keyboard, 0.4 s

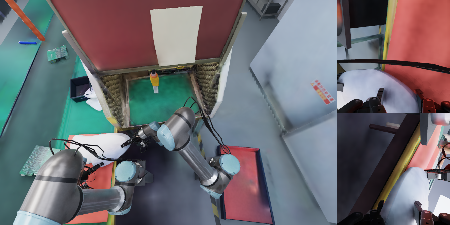R -358 1063 281, -83 44 -34, -24 -83 -50, 50. L -513 1074 137, 44 67 60, -71 67 -23, 53. Camera 1081, -1 88 47, 100 1 0

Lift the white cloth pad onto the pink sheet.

R> x35 L> r1 x41
